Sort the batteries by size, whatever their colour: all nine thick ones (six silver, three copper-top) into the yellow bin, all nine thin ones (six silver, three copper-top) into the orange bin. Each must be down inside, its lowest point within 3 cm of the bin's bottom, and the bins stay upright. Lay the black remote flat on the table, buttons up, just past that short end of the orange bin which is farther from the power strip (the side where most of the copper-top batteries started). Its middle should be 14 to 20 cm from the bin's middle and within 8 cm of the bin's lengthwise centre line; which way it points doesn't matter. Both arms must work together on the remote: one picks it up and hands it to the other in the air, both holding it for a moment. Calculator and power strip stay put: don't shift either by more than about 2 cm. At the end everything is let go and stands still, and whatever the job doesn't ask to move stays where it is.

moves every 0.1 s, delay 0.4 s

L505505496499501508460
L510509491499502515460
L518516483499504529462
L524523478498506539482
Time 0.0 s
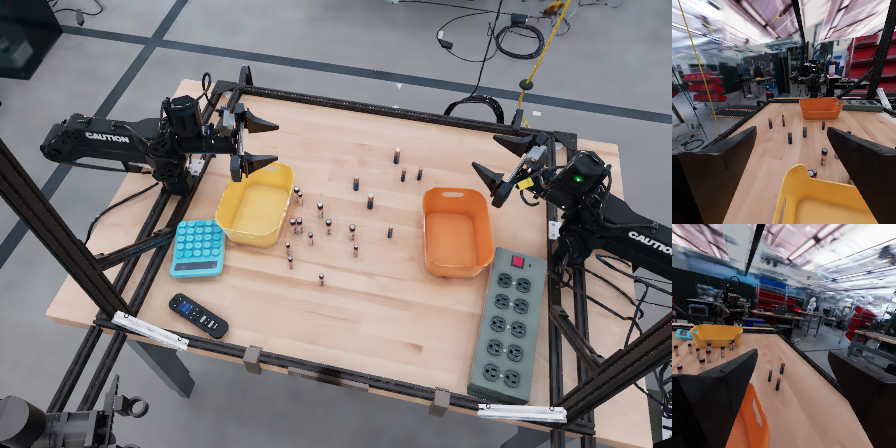C556 R577695432422496562562485577080 L468701443600507504504508400080

L527526475499507545493
L527527474500508546500
L526526474503508546500
L525525474504509545500
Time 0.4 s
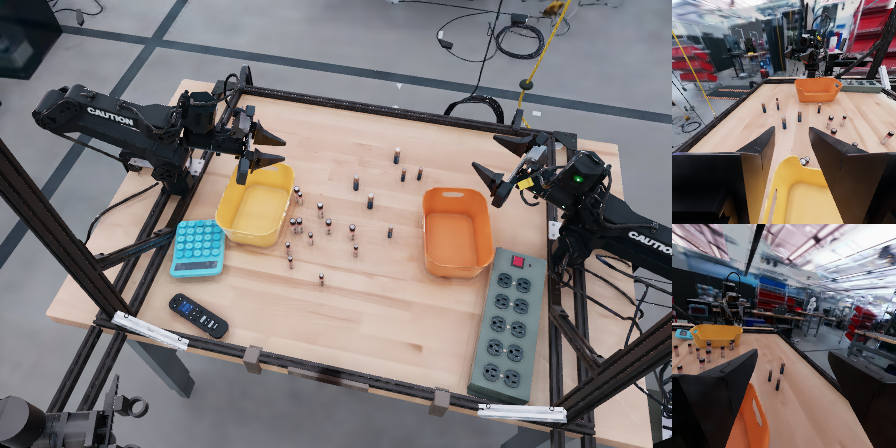C556 R577695432422496562562485577080 L473706439594535501498508400035

L519519481504507534500
L513513486503505523500
L505507494502502512500
L502502498500500504500
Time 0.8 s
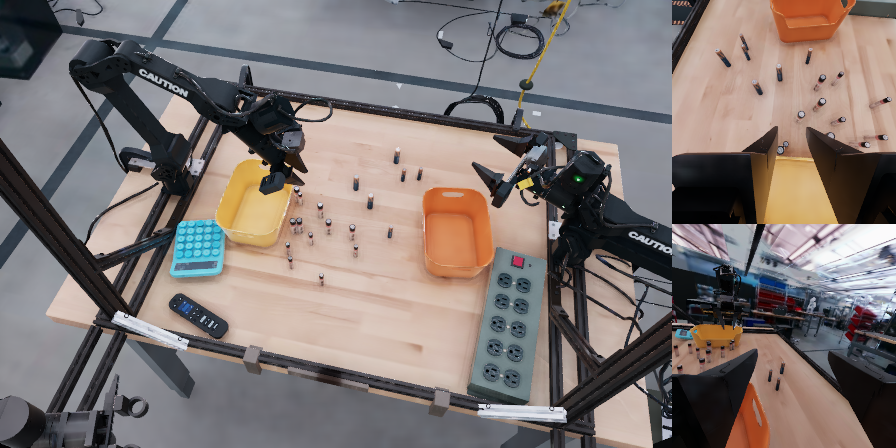C556 R577695432422496562562485577080 L483717429552585494483503401031

hold
hold
hold
hold
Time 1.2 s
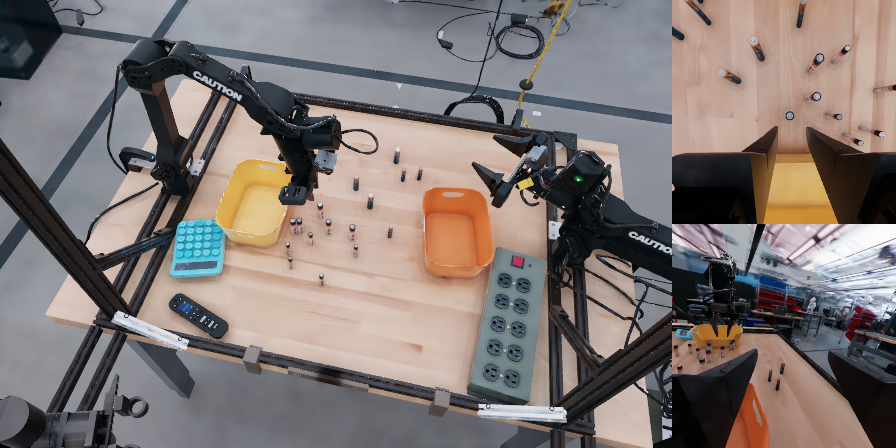C556 R577695432422496562562485577080 L487722424525597495477501403031

R498502502498500498460 L503509499
R496504503496500496460 L505517498
R492507505492500492460 L507527497
R489508508489499489476 L508533497
R485511511485499485489 L506527498
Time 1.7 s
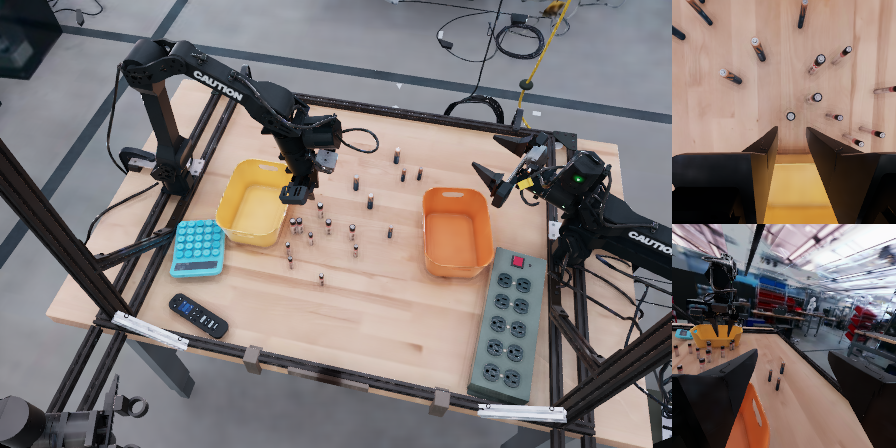C556 R576696432422497562562485577074 L487722424525597495477501403031

R483515513482499482500 L504517499
R481517513482499480500 L502507499501500499470
R481517514482499479500 L500504500501500500470
R480517513482497479500 L500501500500500500482
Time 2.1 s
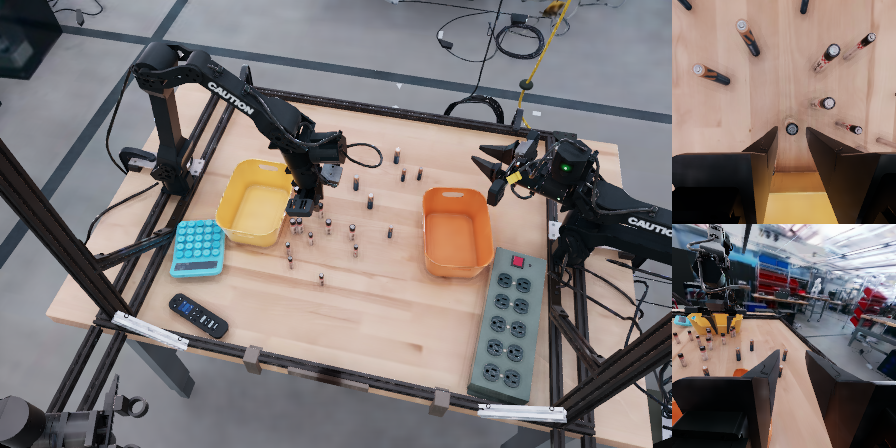C556 R573700434422515561560487579028 L490733423525597495477501403031

R481518513482497479500 L500500500500500500488
R481516513483497479500 L498490500500500500488
R481516513484497478500 L497479500500500500488
R482516513484497478500 L481466500
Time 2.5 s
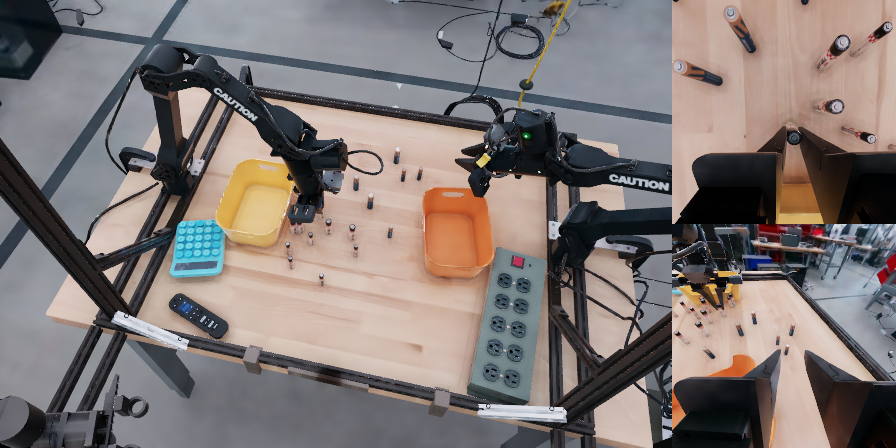C556 R567709439432553551555492583027 L490736423526597495477501403013

R482516513485497478500 L465460500
R484514512487497481500 L449471500
R486511510489497484500 L441484500500499501490
R490507508492498489500 L452495500
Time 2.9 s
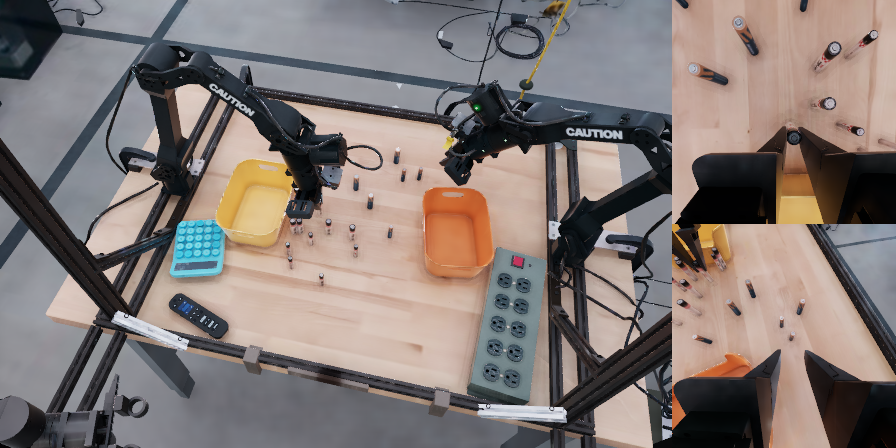C556 R561716443448579534551496586027 L490733423525597495477501403013

R493504505495498492500 L467498500
R496501503498499497500 L484501501
R498499502 L495500500
R498498501
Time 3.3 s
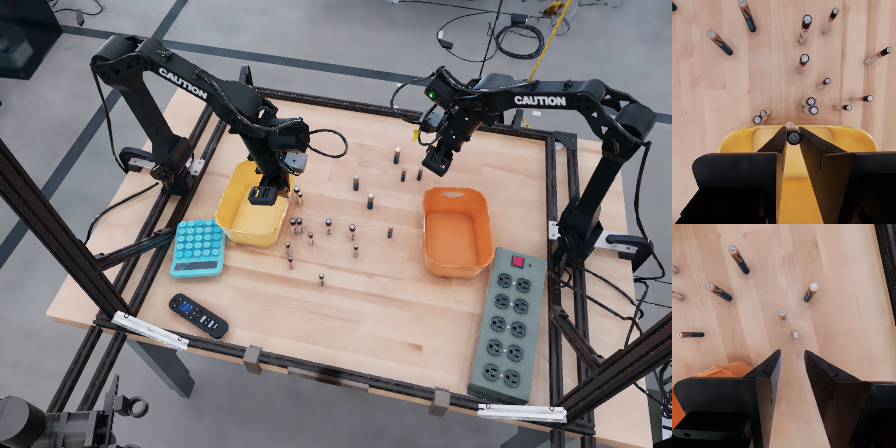C556 R555723448473595513546500589027 L469720422525597495477501403013

R498498501
R498498501
hold
hold
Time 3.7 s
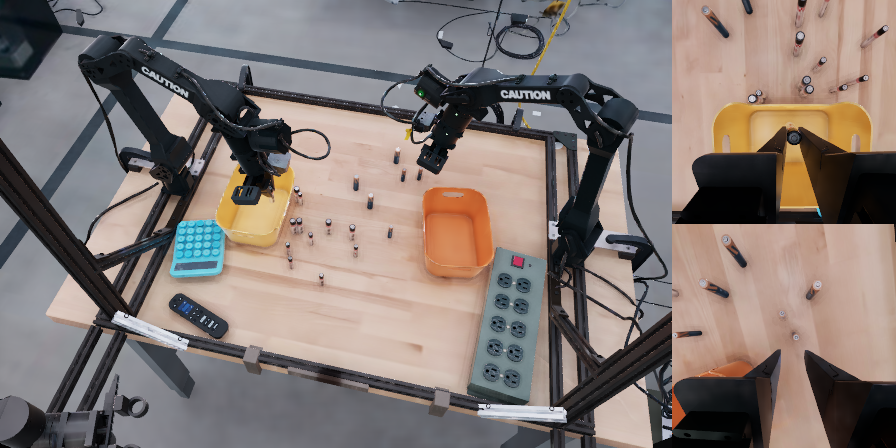C556 R554724449478597510545501589027 L463720423525597495477501403013

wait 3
R498509503 L500508501
R496517506 L500516502500498500490
R494528507501500499500 L499528501
R493534508 L500535501
R495528506 L500530501
R497518503 L500520500
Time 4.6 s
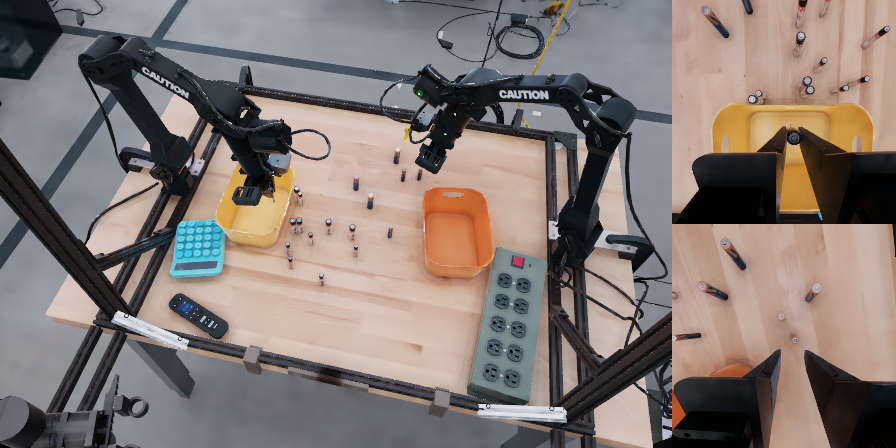C556 R553725450478597510545501589027 L463722423525597495478501402013

R499508501500500500473 L500510499500500501518
R500504500500500500473 L499505500500500501518
R500502500500500500484 L500495500500500500515
R500501499500500500491 L499489500
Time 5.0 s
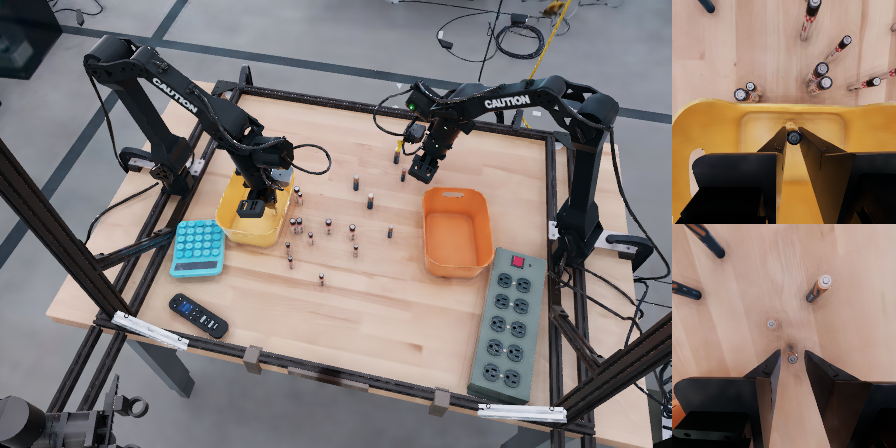C556 R551736452478597511545500589027 L463733423525597496480501402013

R501492498500500500491 L502476499
R501481498500500500491 L503467499
R502462491 L511463496500502500500
R503449484 L518464493500503500500
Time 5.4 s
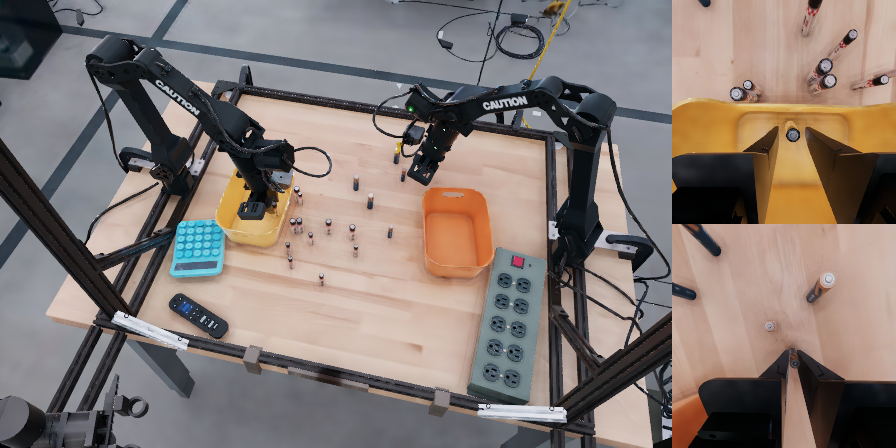C556 R551738452478597511545500589009 L464733423525597496480501402030

R505451467 L528476489499504499500
R507458454 L534487486499505499500
R509475442499501500491 L540503485500505499500
R510486437 L543512484500506499500
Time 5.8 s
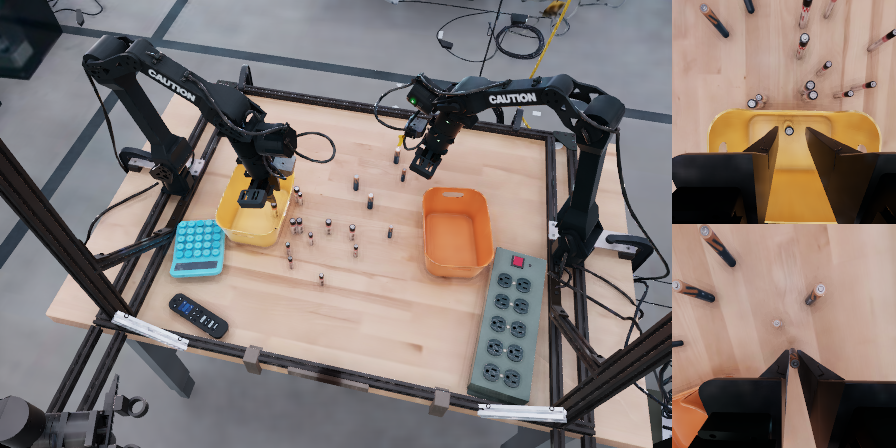C556 R551728450478597511545500589009 L467721422525597496479501402030

R508505444499502500491 L539518485500505500500
R506518454 L533519487500505500500
R503525474 L523515491
R501524489 L514511494
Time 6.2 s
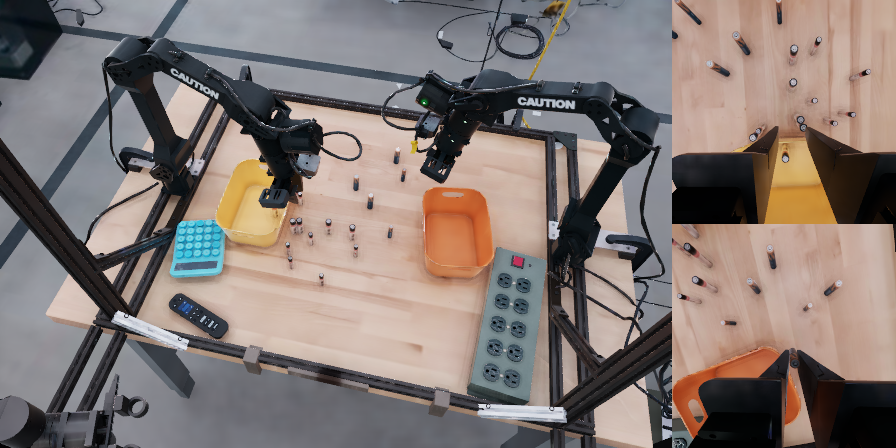C556 R554713431478597511545500589009 L481718417526596494473501404030

R500513498 L507505497
R500505499 L502502499
R500500500
hold
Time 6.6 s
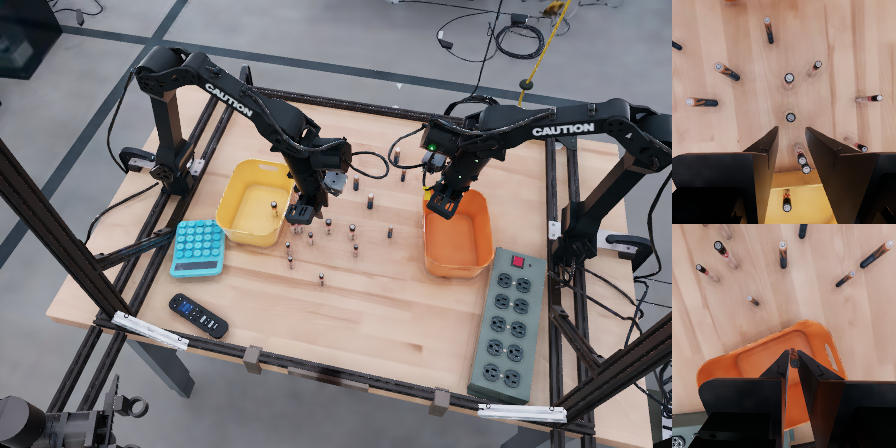C556 R556719416479597512547500588009 L493724412526596492468501405030

hold
R500508500 L502513499
R499516500 L505526498
R499528500 L504528498
R498535500 L503522499
R499529500 L502512499500501500471
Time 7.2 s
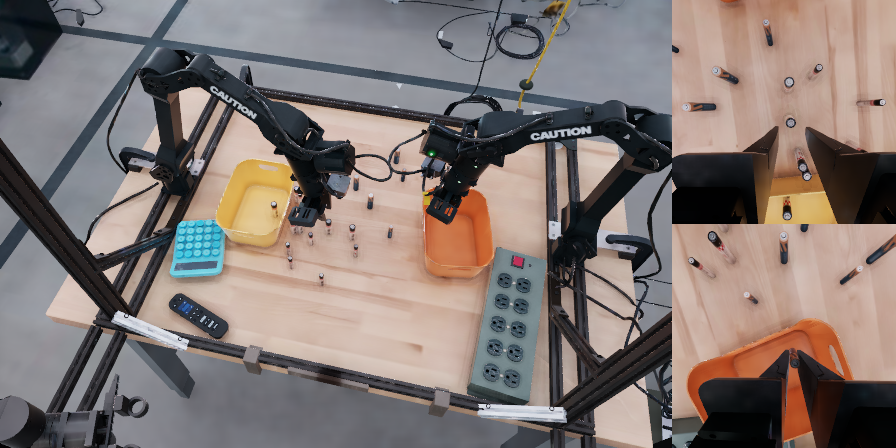C556 R556722415479597512547499588009 L494726412526596492468501405030

R499519500 L501506500500501500471
R500509500499500500517 L499501500500501500483
R501505500499500500517 L499501500500500500488
R500490500500500501514 L499491499500500500488
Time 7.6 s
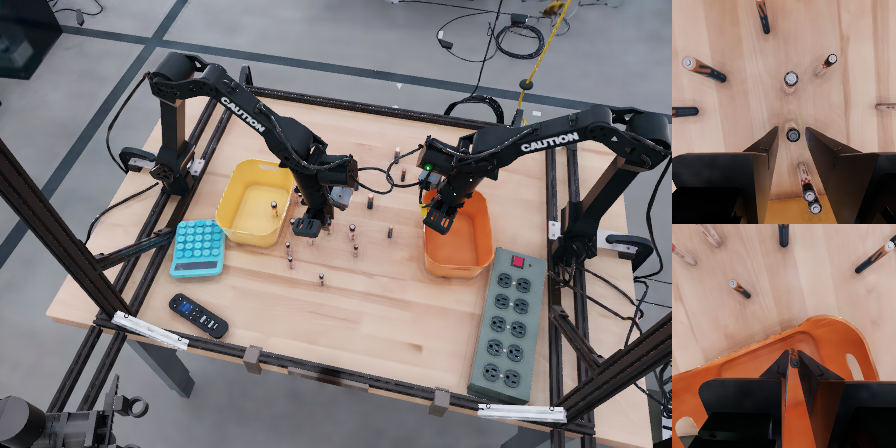C556 R556733415479597512547499588009 L495735411526596492468501405024

R501479500 L497480500500500500488
R499468500 L487463500500499499490
R499464499 L476452500500497500490
R482473494500493500500 L457460500500495500490
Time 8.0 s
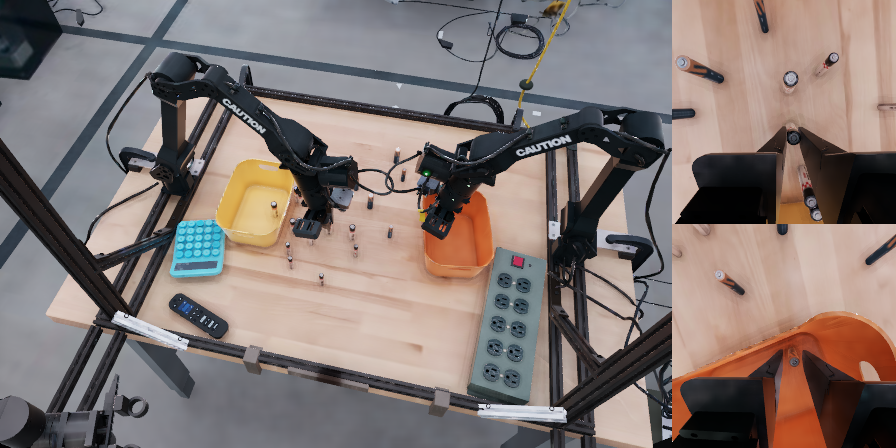C556 R556736416479597512547500588022 L496736411526596492467501406013

R466483490501486501500 L443472501500493500490
R450494486501480502500 L437490500500493500490
R442501483501477503500 L439499500500493501490
R456510488501483502500 L458510500500495500490
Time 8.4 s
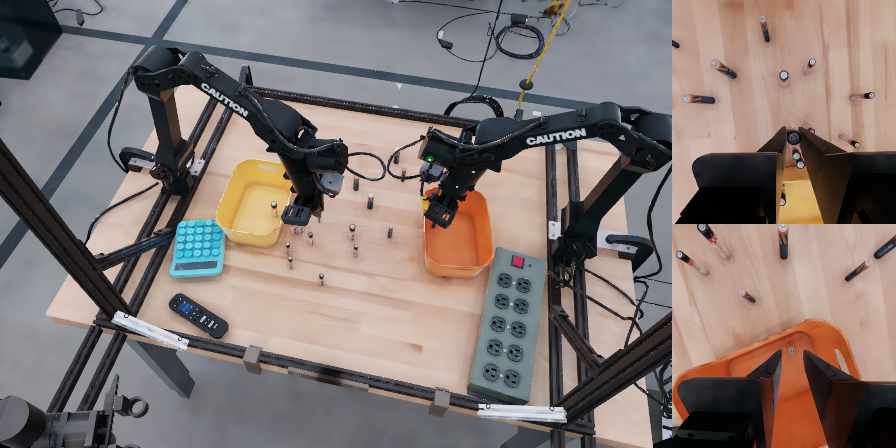C556 R554725415478597512546500589024 L488721411526596492469501405013

R474516494501491501500 L477515501500497500490
R490512498 L492511501
R496503499 L498503500
hold
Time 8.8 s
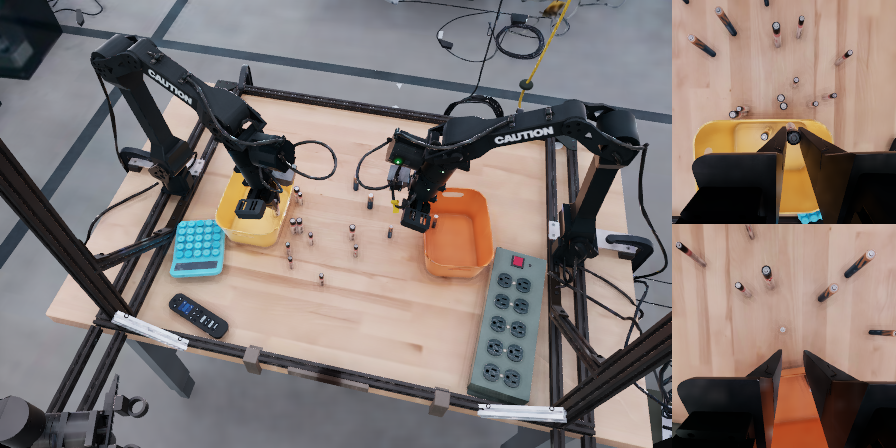C556 R536723410473596506521500598024 L465717411526596495478501402013

hold
hold
hold
R499507501 L500507500
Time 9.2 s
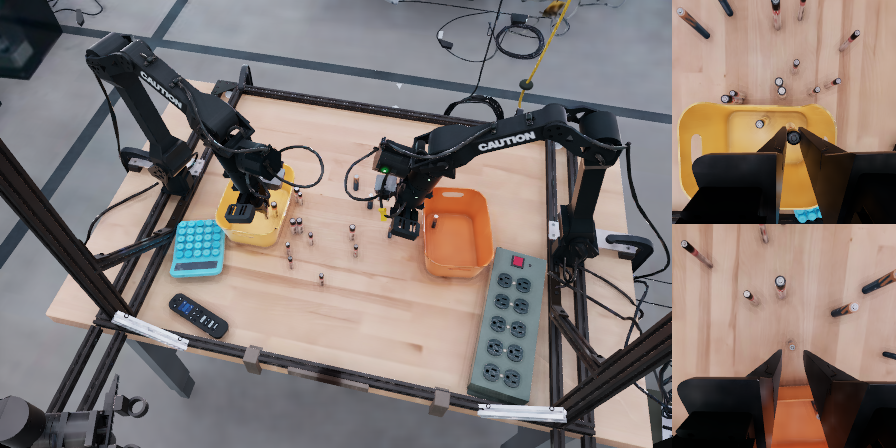C556 R531727409473596504516500599024 L461720411526596496480501402013

R498514501 L500516499
R497521501 L500528500
R497525501 L501535499
R498520500 L500529500
R499513500 L500519500
R499506500500499500475 L500509500500500500518
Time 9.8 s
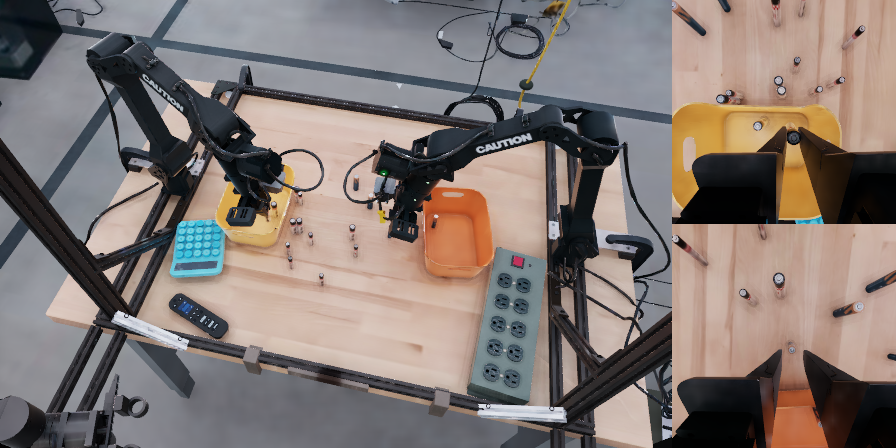C556 R531730409473596505516500599024 L461724411527596496480501402013

R499503500500499500475 L500505500500500500518
R500502500500500500486 L500490500500500500515
R500501500500500500491 L499477500
R501496500500500500491 L501468501
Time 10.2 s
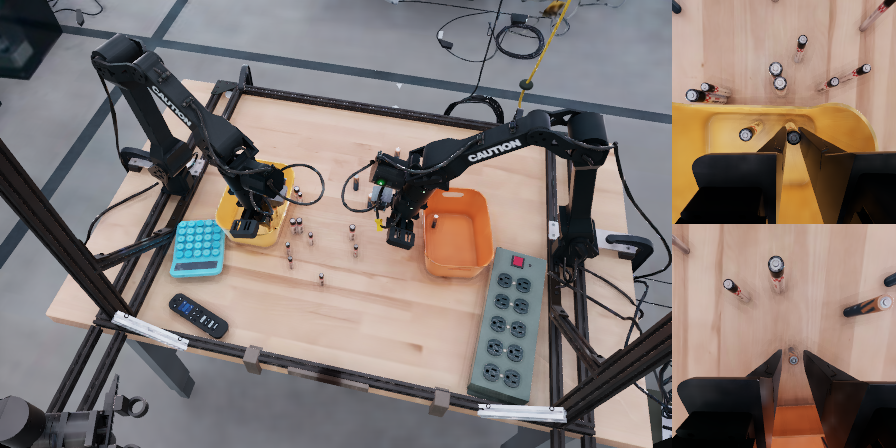C556 R530737409473596505516500599019 L461734411527596496480501402014

R502491499500500500491 L501467502
R505481499 L519476512
R508474499500499500491 L534486523
R519471497500498500491 L549493535500499500500
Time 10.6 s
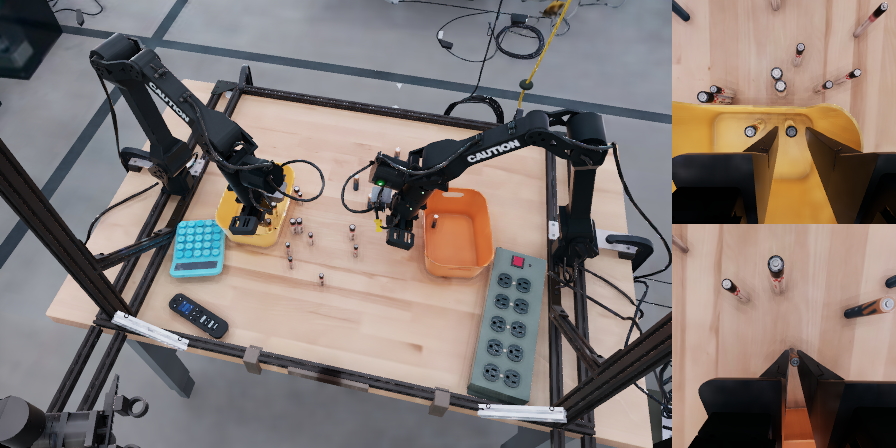C556 R530737409473596505516500599009 L461728411527596496480501402030

R527473494500497500491 L556495538
R537481493500496499491 L561498542
R542488492500496499491 L561500541500500499500
R539494492500496499491 L559503540
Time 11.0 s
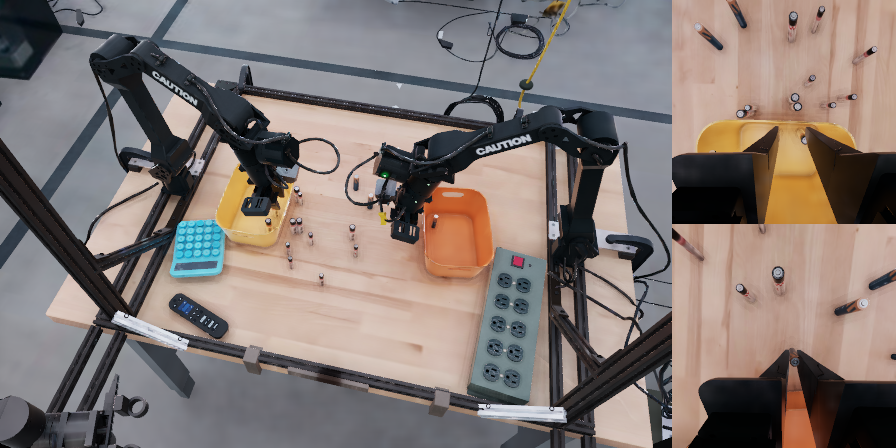C556 R532730409473596505515500599009 L471720418527596496481501402030

R533498493500497499491 L558505538500499500500
R523500495 L542510527
R516501497500498500491 L527514517
R508501498 L512509506
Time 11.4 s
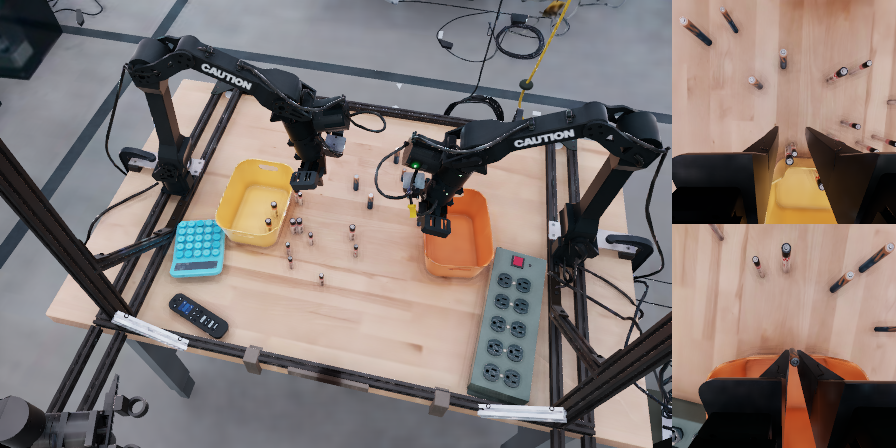C556 R546722407473596504511499599009 L495720434527596496482501402030

R503501499 L505502502
hold
hold
hold
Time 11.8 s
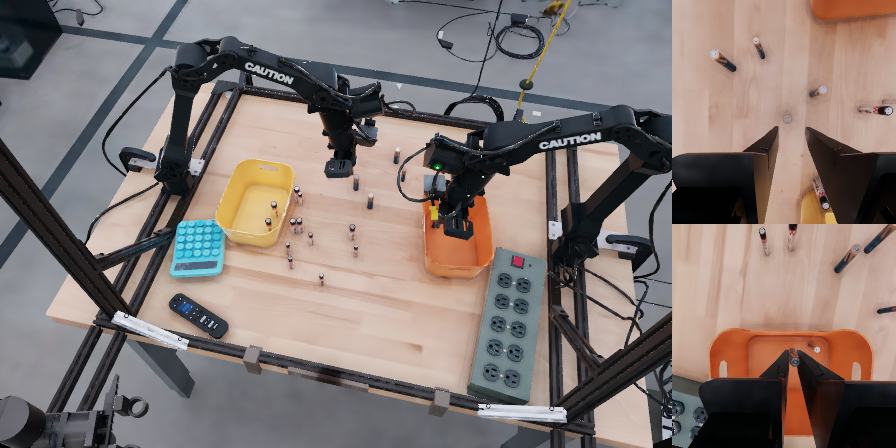C556 R554721405473596503508499600009 L509724443526597496483501402030

hold
R500508501 L501508500
R500516501 L502515501
R500528502 L504523500
R500536502 L505526500
R500530501 L503521500
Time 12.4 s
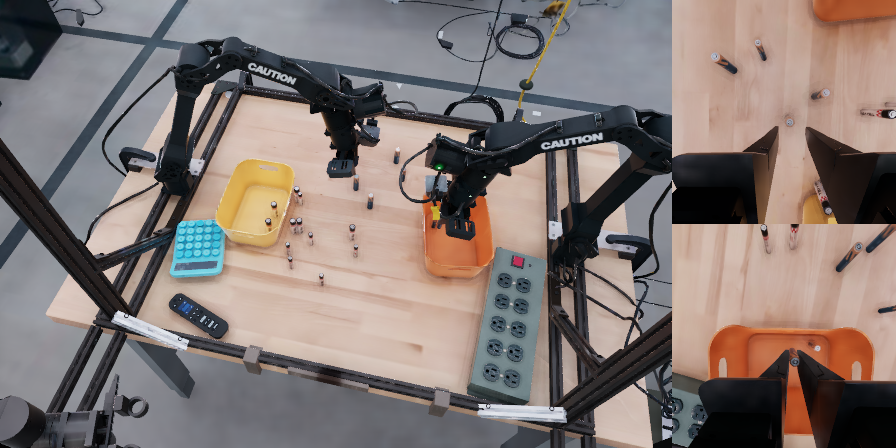C556 R555722405473596503507499600009 L510725444526596496483501401030

R499519501 L501514499
R499509500500500500517 L501506499500500499471
R500505500500500500517 L500503500500500500471
R501491500500500500514 L500502500500500500483
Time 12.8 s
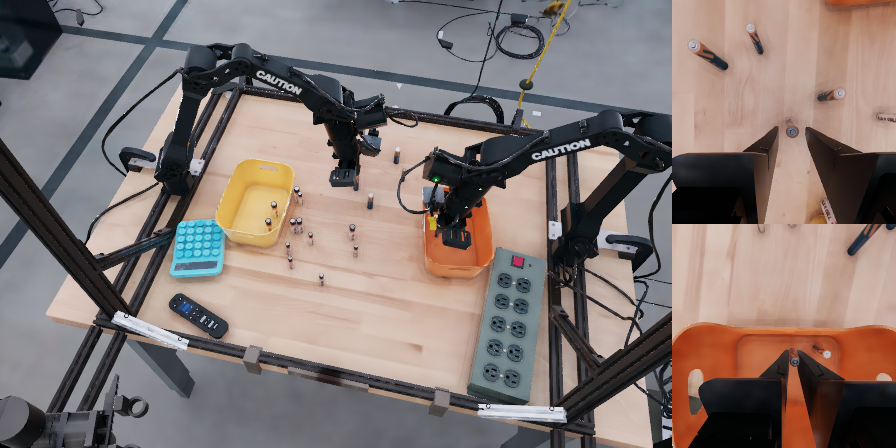C556 R556733405473596503507499600009 L512734444526596496483501402030

R501480500 L500501500500500500488
R501464500 L498490500500500500488
R501455500 L497478499500500500488
R497462511500502500500 L484461496
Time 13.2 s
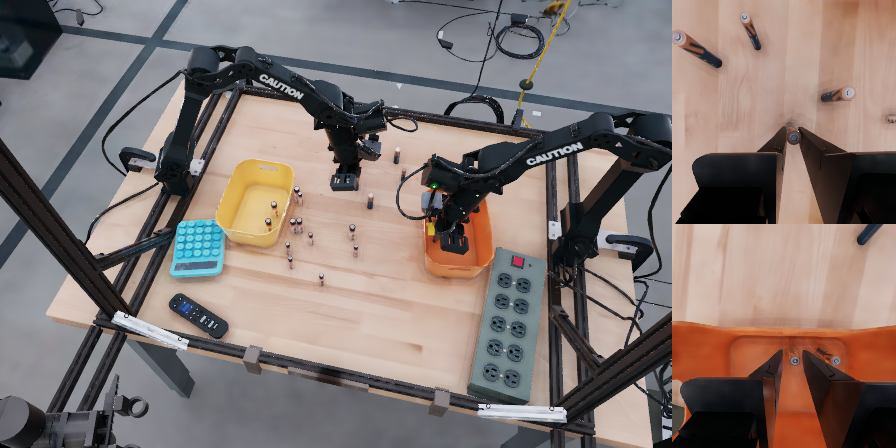C556 R555736405473596503507499600023 L512736444526596496483501402013

R495475522500505500500 L470451493
R489487542500509500500 L453457489500501500490
R485491558500512500500 L442467487500502500490
R482496567500514500500 L434480485
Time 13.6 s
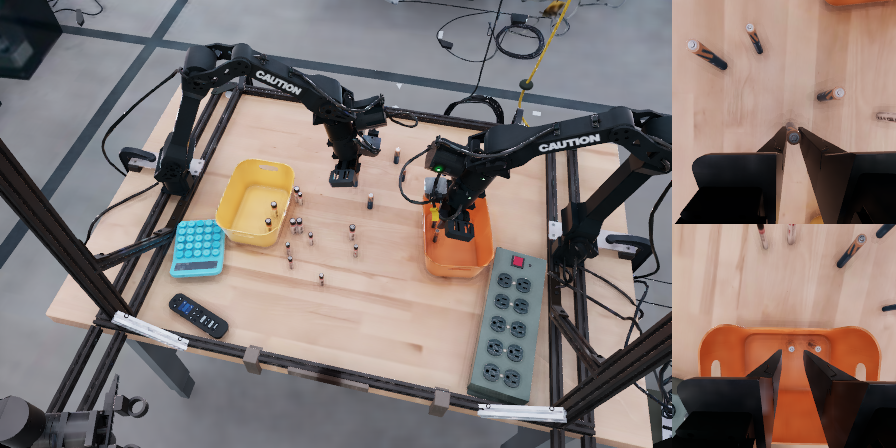C556 R555722406473596503508500600024 L511730444526596496482501402013

R482500567500514500500 L433486484500502501490
R481511563500513500500 L438501485
R481518559501512500500 L444512487
R486522537501508500500 L465522492500501500490
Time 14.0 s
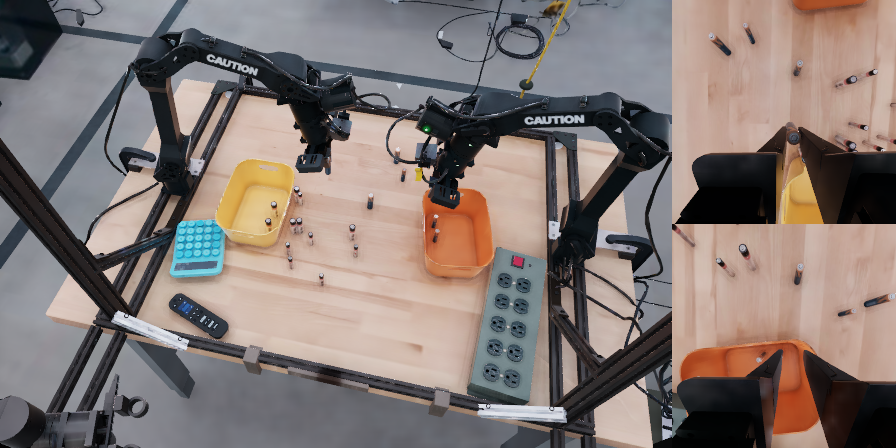C556 R550717424474596506521500598024 L492714439527596495480500402013

R492522519500504500500 L484524496
R497514506 L496515499
R499505502 L499504500
hold
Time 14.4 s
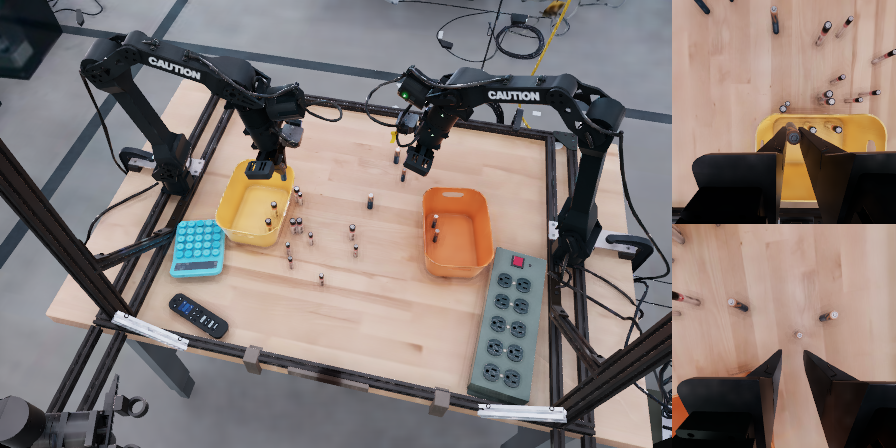C556 R544722448475596510538500593024 L468715433526596495479500402013

hold
hold
hold
R498507500 L500508501
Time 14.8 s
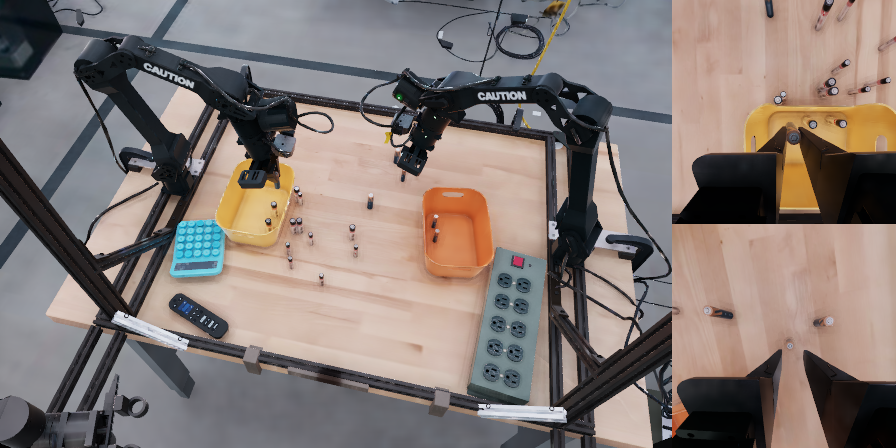C556 R542727451476596511540500592024 L466720433526596494478500403013

R497514500 L500516503500499500490
R496522501 L500528503
R496526501 L500536503500498500490
R497520500 L500530502
R499512501 L500519501
R499506501500500501475 L501509500500500500518
R500504501500500500475 L500505500500500500518
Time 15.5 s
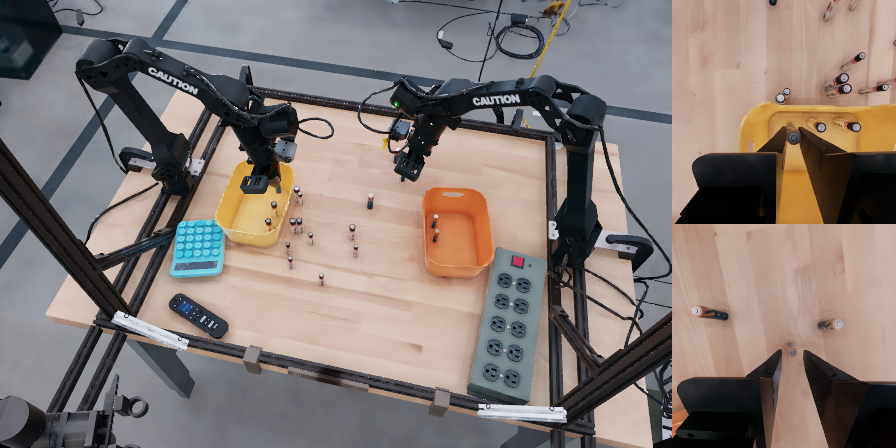C556 R541733451476596511540500592024 L466727434527596495479500402013

R500502500500500500486 L500494500500500500515
R500501500500501500491 L499486500
R501490499500501500491 L502469499
R502480498500500500491 L504458497
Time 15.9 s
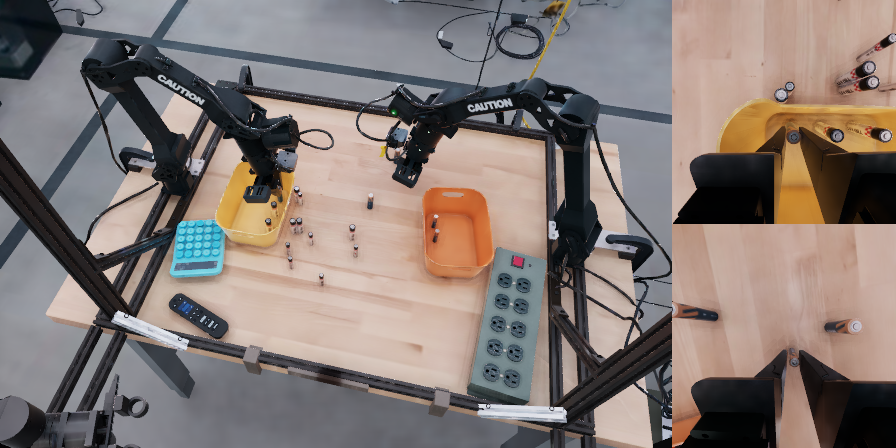C556 R540738451475596511540500592012 L466734434527596495480501402021

R503459491 L512452492
R505445484500499500491 L519452487500502500500
R509447467500497500491 L530466481500503500500
R513457452500497500491 L538480476500504500500
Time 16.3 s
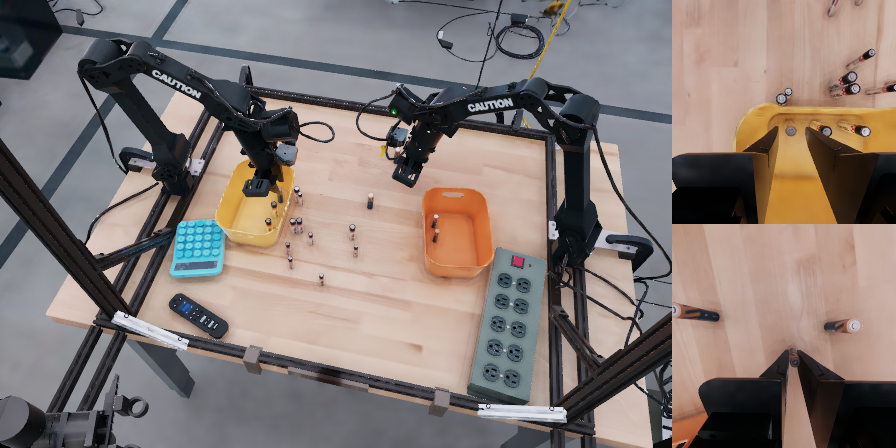C556 R541736451475596511540500592009 L466726434527596495480501402030

R516477440500496500491 L543499472500504500500
R517492434499496500491 L546509471500504500500
R518505433499496500491 L546518471500504500500
R517509432500495500491 L546520471500504500500
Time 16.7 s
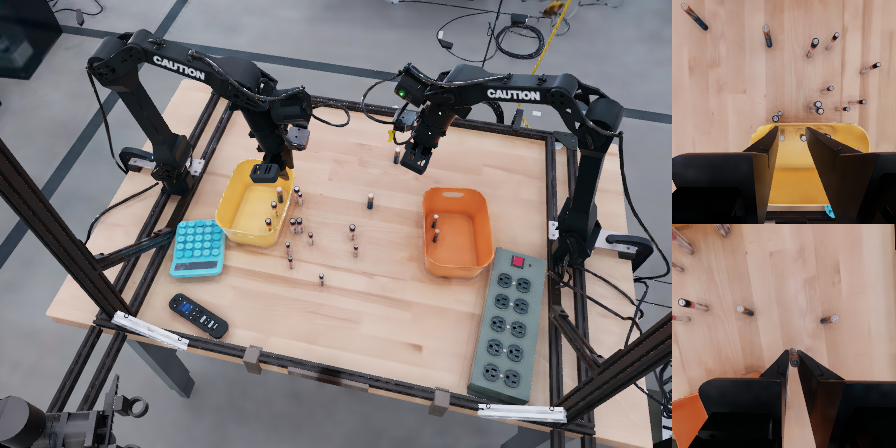C556 R543716442475596510537500593009 L476710428527596494477501403030

R516515436500496500491 L541523474500503500500
R515519438499496500491 L538523477500503499500
R510520459 L525520485
R506520476 L515516492
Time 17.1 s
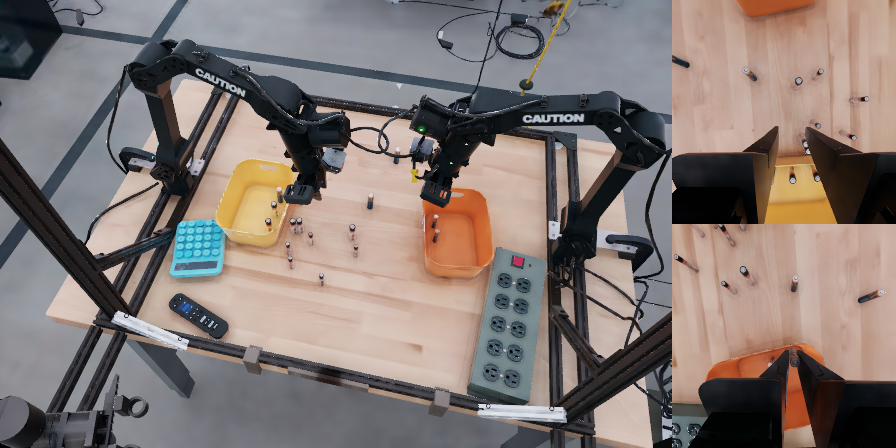C556 R549713415474596508532500595009 L494715416526596493471501404030

R502511492 L506509497
R501504497 L502503499
hold
hold
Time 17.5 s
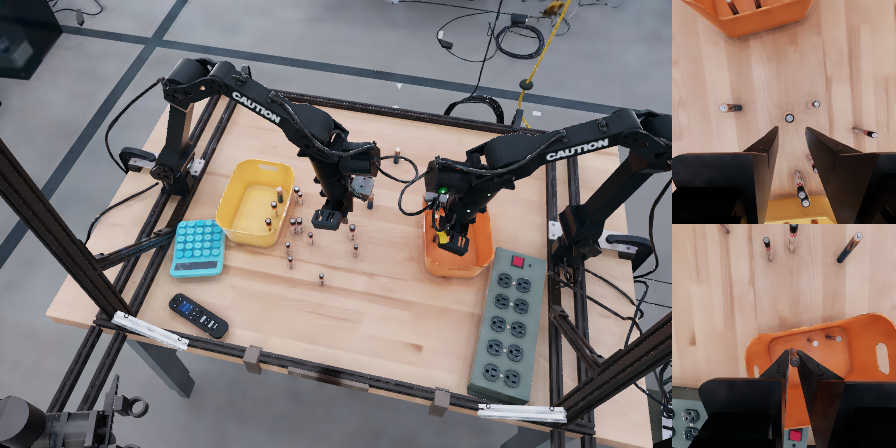C556 R554720395474596507527500596009 L506723408526596492468501405030

hold
R500508500 L501507500
R499516500500499500491 L503513500
R499527500 L503522500
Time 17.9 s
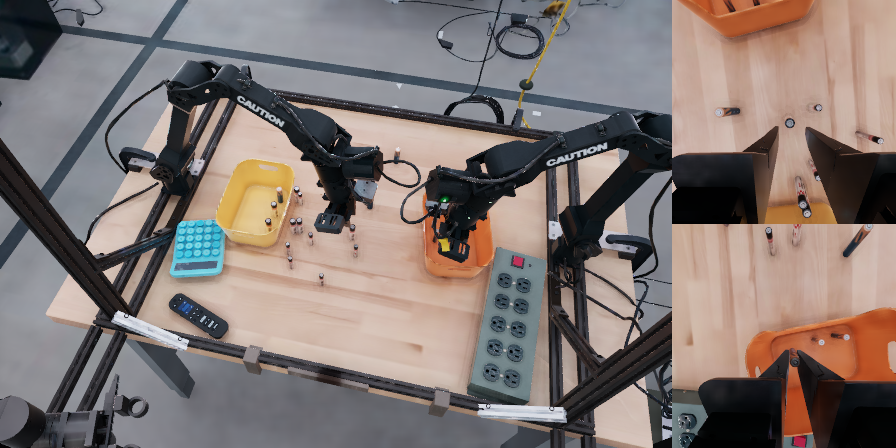C556 R555722393474596507528500596009 L507725408526596492468501405030

R499535500 L503526500
R499529501 L503520500
R499519500 L502513499
R499509500500500500517 L501507499500501501471
R500505500500500500517 L500504500500500501471
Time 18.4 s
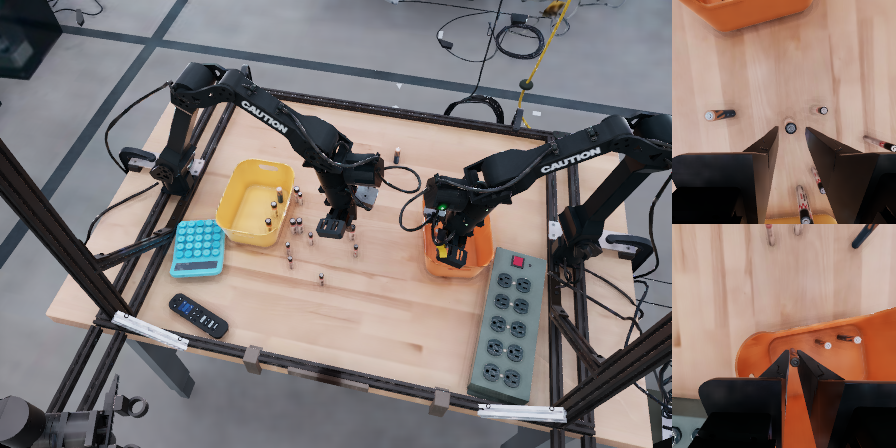C556 R554729394474596508527500596009 L508731408527596492468501405030

R500492500500500500514 L500502500500500500483
R500483500 L500501500500500500488
R495464500500499500500 L496491502500500500488
R490452501500498500500 L493481503499500500488
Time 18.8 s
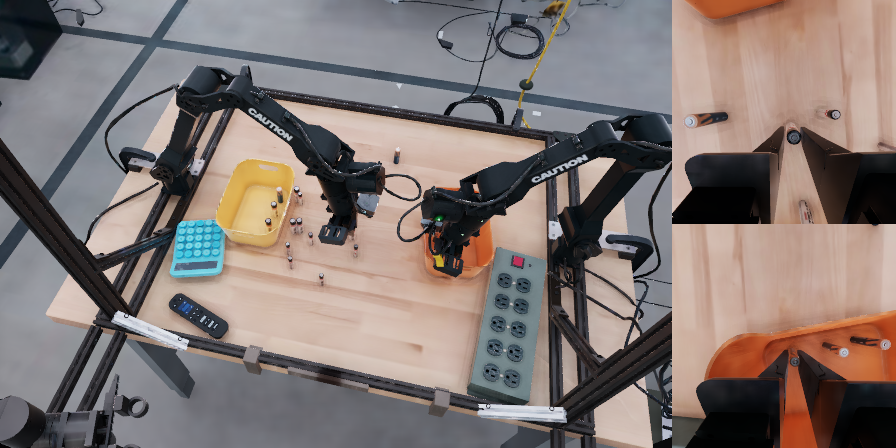C556 R554736394474596508527500596016 L509736408526596492468501405016

R475448502500495501500 L475473513500498500490
R464452502500493501500 L459470522500497500490
R451468502501491500500 L447475528500496501490
R443481503501490500500 L443480531500496501490
